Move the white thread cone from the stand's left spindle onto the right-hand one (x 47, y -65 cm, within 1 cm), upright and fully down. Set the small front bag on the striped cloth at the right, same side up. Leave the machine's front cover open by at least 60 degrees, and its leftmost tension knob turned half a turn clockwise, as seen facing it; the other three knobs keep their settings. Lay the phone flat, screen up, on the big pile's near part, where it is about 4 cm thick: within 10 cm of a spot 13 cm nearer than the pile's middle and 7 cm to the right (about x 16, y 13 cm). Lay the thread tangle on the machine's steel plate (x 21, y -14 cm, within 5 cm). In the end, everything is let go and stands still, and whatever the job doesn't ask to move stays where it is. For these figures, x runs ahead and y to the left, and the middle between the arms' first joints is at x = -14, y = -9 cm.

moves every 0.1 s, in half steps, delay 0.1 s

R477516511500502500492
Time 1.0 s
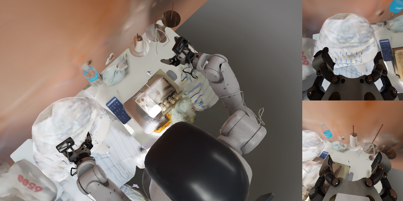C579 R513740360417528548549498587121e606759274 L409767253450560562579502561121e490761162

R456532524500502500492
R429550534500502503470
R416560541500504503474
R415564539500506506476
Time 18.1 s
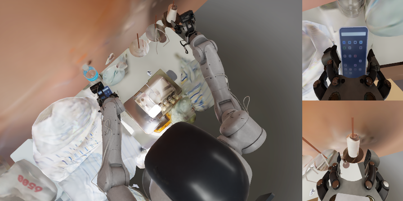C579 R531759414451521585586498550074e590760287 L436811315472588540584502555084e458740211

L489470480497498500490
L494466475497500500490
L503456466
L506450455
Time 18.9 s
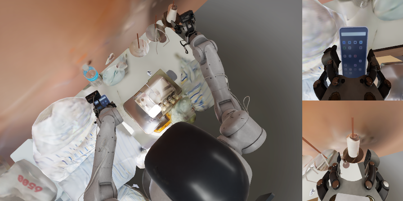C579 R531759414451521585586498550074e590760287 L437793293471588538583503556084e446741190

L534496387503502497490e495520387
L533512380503502500490e510520377
L532532376
L525538377
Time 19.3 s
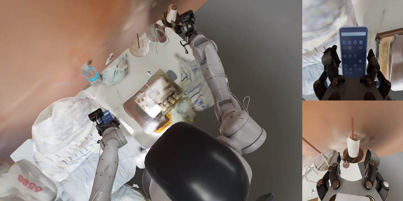C579 R531759414451521585586498550074e590760287 L443795270472587540584502555084e445742167

L516540380
L512542384500500500490e539490380
L506540395e544486391
L503540401
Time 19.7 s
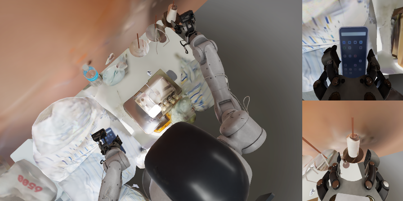C579 R531759414451521585586498550074e590760287 L444803248471587540584502555084e449740145

L502534425
L500528446
L502524467
L499524479e521500479
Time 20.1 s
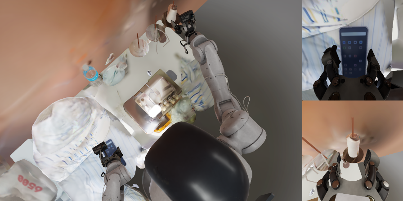C579 R531759414451521585586498550074e590760287 L444808236472587540584502555084e453736134

L499516490501498499519e520506489
L500508494501498499519
L500506494499500499517
L500504497
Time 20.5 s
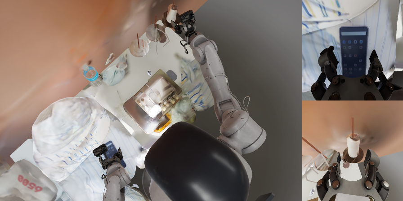C579 R531759414451521585586498550074e590760287 L444810235472587541584502555102e455736132

hold
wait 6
R493496470494496489500 L501476499
R486494441490492479500 L503452497
R471494408487486467494 L504428496
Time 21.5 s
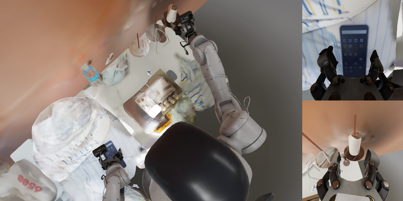C579 R530759408451528582585494553074e592760286 L445806234472588540583502555102e454734131

R462502391482482459494 L509422489
R450502392478480466487 L507450493e504488484
R442500405476480476490 L504482499e516506490
R440490399472480480488
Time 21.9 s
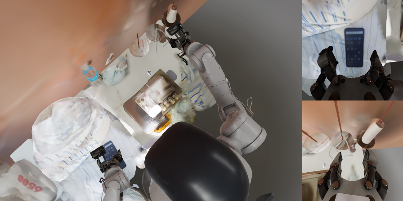C579 R521762387451554569574485565061e595760286 L445797233472587540584502555102e453731129

R442474391472480480493
R444482398473478476492
R445500411472476472495e494458579
R451522436472478469494e536412619 Le516510496
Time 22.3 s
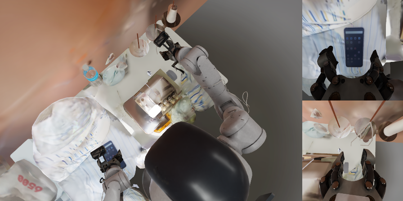C579 R509762364453576545561491579050e592754296 L446796233472587540583502555102e454732129

R466538463476480465500 Le518512496
R482558484480482460500
R476564490480482460500e470410583
R472576494479478462500e443428565
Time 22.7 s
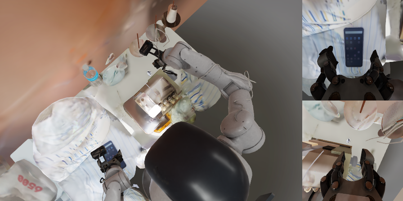C579 R501774355469592523547494588047e591739314 L446796233472587540584501555102e456733128

R472582506482474465500
R470584504483472469500
R469584497485468473500e414482512 Le516510496
R476570501490470482500 Le517510497
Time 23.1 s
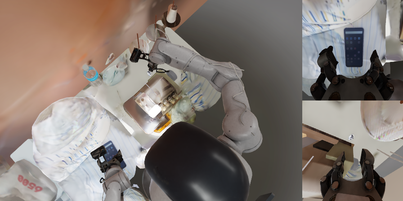C579 R496792355488599506525497597047e578732320 L446796233472587540584502555102e456734128

R482560504493472487500
R487550501494474491500
R490544501496476493500e465484504
R493536501500478494500e473480507
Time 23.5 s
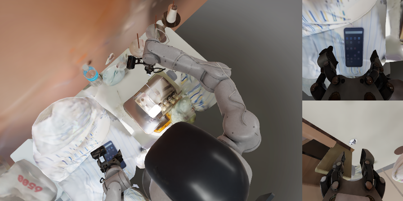C579 R493804355494600499506501600047e568730320 L446796233472587540584502555102e458734128

R499528507503478494500
R499524504501478499500
R499522504501480499500 Le514508497
R500512503501488499500 Le514508497
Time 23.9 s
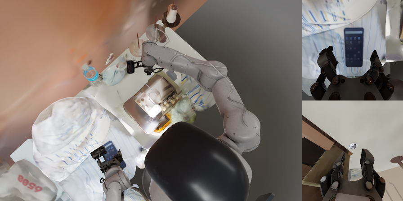C579 R493809355496600500490500599047e565729321 L446796233472587540584502555102e458735128

Re499490504
Re500490506
R503498506
R503498506
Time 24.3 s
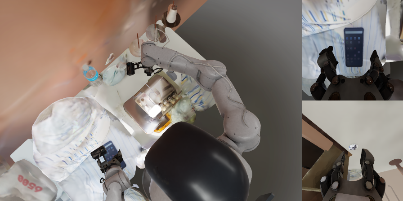C579 R492809355496600500488500599047e564728321 L446796233472587540584502555102e459736128

R501498504
hold
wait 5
R503522500
R504544501
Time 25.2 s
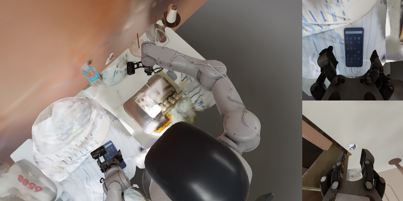C579 R492810356496600501488499599047e563728321 L446796233472587540584502555102e460736128

R506550497
R503542494
R500530494
R500524494
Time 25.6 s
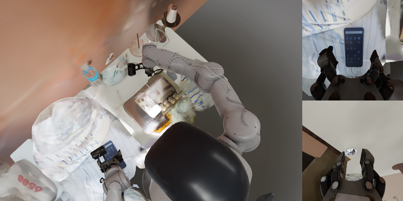C579 R493818356496600500488499599047e562730319 L446796233472587540584502555102e460736128

R500514494500500500460
R500508494500500500460
R503506497499500499465
R504506499499500499470
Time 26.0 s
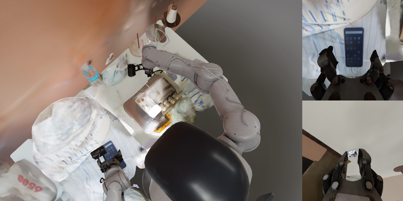C579 R493819356496600500488499599030e561730319 L446796233472587540584502555102e460736128

R504506499499500499470
R503506497501500499470
R500494494
R499482490
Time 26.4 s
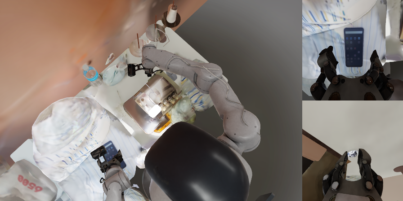C579 R493819356496600501489499599030e561730319 L446796233472587540584502555102e460736128

R490466487
R484454487
R486468491e503480511
R493488499e500484508
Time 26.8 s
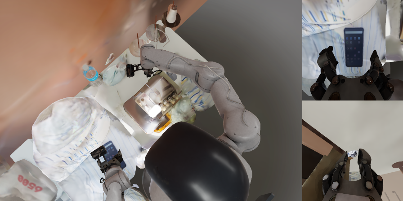C579 R490812353496600500489500599030e562729320 L446796233472587540584502555102e460736128

R504500504
hold
hold
hold
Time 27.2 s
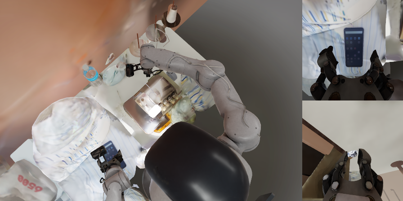C579 R491812354496600501488499599030e561727321 L446796233472587540584502555102e460736128

hold
R490490493503506494490
R482480487509514489490
R448464467509510486490
R424454452509504483490
R401444435504496484490
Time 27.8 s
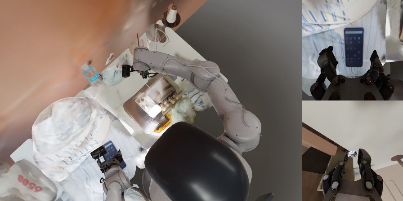C579 R485806349508599506497494600030e551724317 L446796233472587540584502555102e460736128

R393442423503488486490e373452446
R394442413499480490490e381440440
R403440413499476490490
R424444404497468494490
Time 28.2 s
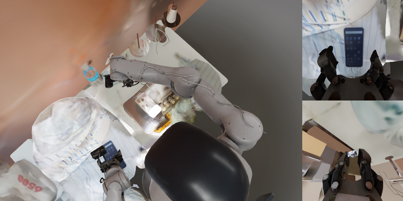C579 R466796332516599505485497599030e532716309 L446796233472587540584502555102e460736128

R437448388494462500490
R469458390494454506490
R491466388493452510490
R519476394490454513490e545468554
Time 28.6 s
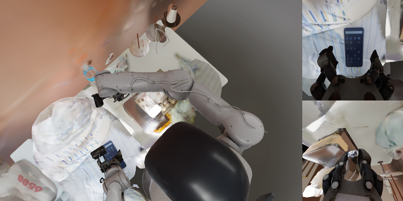C579 R457788309511599504457501590030e528709308 L446796233472587540584502555102e460736128

R532482398489456517490e548462554
R550488422493462516490
R555494434491468514490
R557506458490480510490
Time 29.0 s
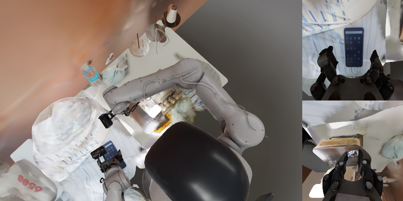C579 R464785290499600498434501575030e537704317 L446796233472587540584502555102e460736128

R552514476490488507490e545484531
R541524496496494501490e528482520
R532526507
R518528507506496500490
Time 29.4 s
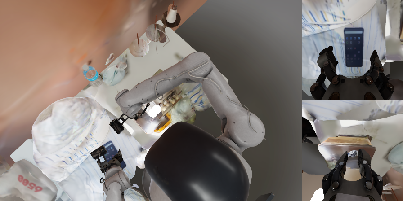C579 R472789287497600494429502571030e543703321 L446796233472587540584502555102e460736128

R511532506508492500490
R506520500507494499520
R504508496501498499520e492492497
R500500497500500500517e496490499
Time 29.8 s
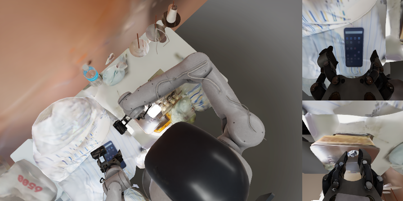C579 R474793287497600497427500569046e544704321 L446796233472587540584502555102e460736128

hold
hold
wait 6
R500476500
R500454500
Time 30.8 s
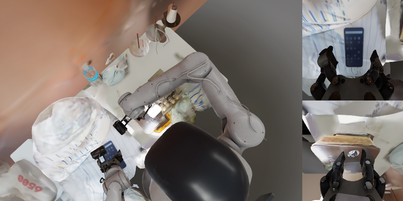C579 R474792287498600498427500568049e544701321 L446796233472587540584502555102e460736128

R497432503
R499424504
R494436508504496504500e503444503
R490454513510492507500e499444499
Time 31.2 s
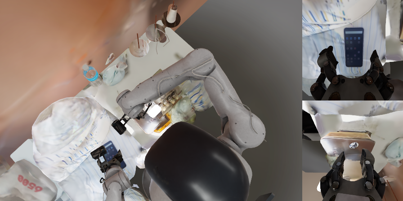C579 R474778287496600498427499568049e545695322 L446796233472587540584502555102e460736128

R483454525518498516500
R476448530520504526500
R474446534517512534500
R473448535515518541500
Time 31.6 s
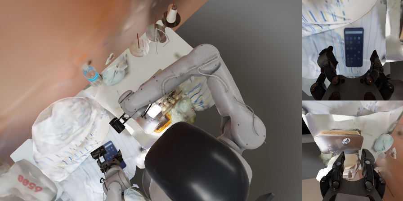C579 R469769293480597512431477568049e548687323 L446796233472587540584502555102e460736128

R474452534514520545505e544478516
R479456532511520545505e542486514
R484460532510520544505
R487464530508522545500
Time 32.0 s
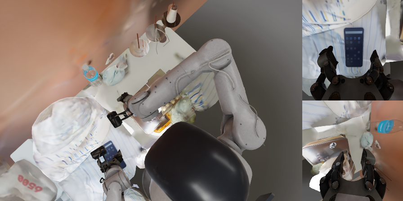C579 R463758300451584525454451574054e556685326 L446796233472587540584502555102e460736128

R489468525505520548500
R491472523501518547500
R497476523498518547500
R497476523496518547500e540552511
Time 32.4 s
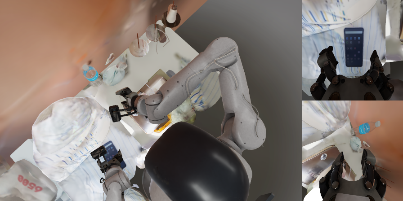C579 R459749305429560536486437577055e564689329 L446796233472587540584502555102e460736128

R501482521493516547500e542566511
R504482521490516547500
R513486518486516545505
R515486516483516545505e555598493
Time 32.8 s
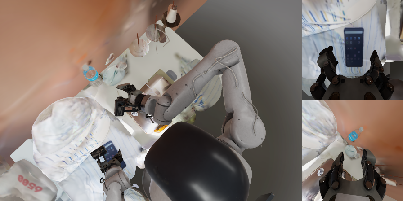C579 R458742309416533542517442580056e572702329 L446796233472587540584502555102e460736128

R524490513480516542505e576638478
R535498510473516541500
R547508504472514534500
R551514500473512530500
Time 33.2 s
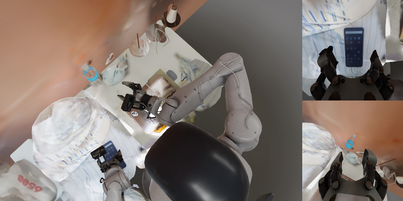C579 R464737311413512547540463584061e585724323 L446796233472587540584502555102e460736128

R557516492474512525500
R564520488474512523500
R541518490483506514500
R517518497493502501500
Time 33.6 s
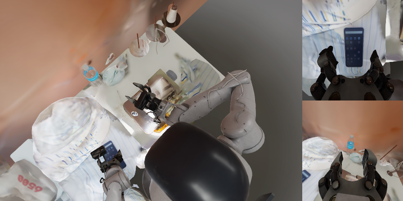C579 R473738309414504551550483585061e597738313 L446796233472587540584502555102e460736128

R503508500
R501504501
hold
hold
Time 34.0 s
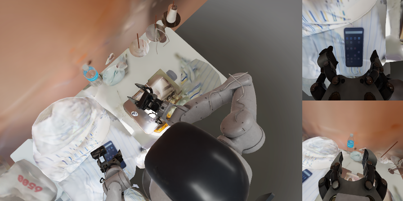C579 R474739309414505551550483585061e600740310 L446796233472587540584502555102e460736128

hold
R530506490490504510500
R559512480480508520500
R581528471472510520506e589534408
R588534466472510520506e595518403
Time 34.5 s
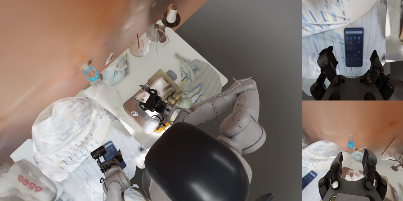C579 R483739306416499554554498584063e609743301 L446796233472587540584502555102e460736128

R592540462472510517505
R593546461472510514500
R595548459473510513500e594468396
R596550458472510511500e592454391
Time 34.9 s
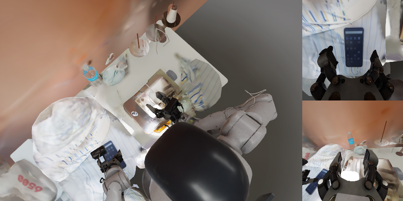C579 R501745299419497559558520579068e627740284 L446796233472587540584502555102e460736128

R608560458467512513500
R610566455467512513500
R610576452466512508505
R610580452463510508505e545426452
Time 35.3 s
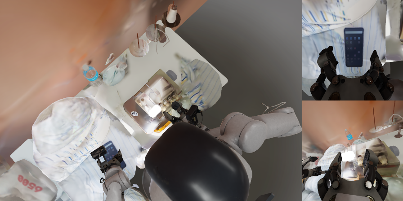C579 R522755290425502566560544567069e641729270 L446796233472587540584502555102e460736128

R606586454460510511505e534434463
R608592458459512510500
R599596461456510510500
R592600465455510511500
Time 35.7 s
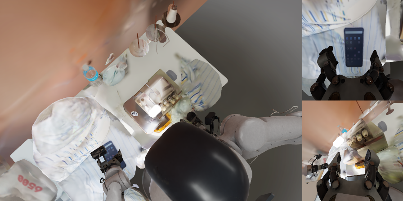C579 R542773282429514569558568545074e646719265 L446796233472587540584502555102e460736128

R579602472455510514500
R574606475453510515500
R562604483455512520500e499508479
R551602489457512522500e494520475
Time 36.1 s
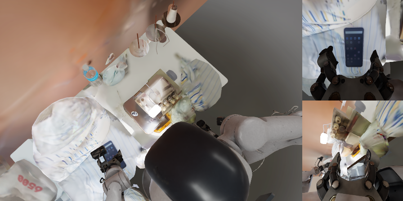C579 R557794277431529566549586514074e646718263 L446796233472587540584502555102e460736128

R540590497465514527500
R527578502473512530500
R513558504483510531500
R506544506493510530500
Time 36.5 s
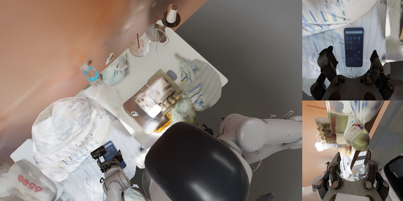C579 R563809277430528566529595490074e643725259 L446796233472587540584502555102e460736128

R499528504497508525500
R494518503501506521500
R494508503503502511500
R499506501
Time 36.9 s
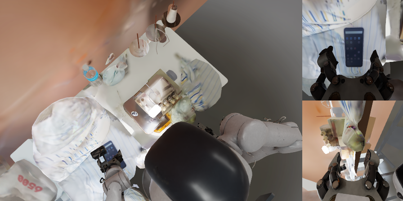C579 R563813277430518569514598489074e640732255 L446796233472587540584502555102e460736128

hold
hold
hold
R477502523
R457502542
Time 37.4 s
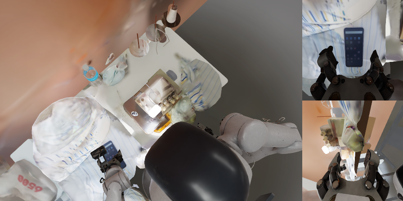C579 R562814279430519569515598489074e639733256 L446796233472587540584502555102e460736128

R462496535
R463496534
R455502542
R465498535
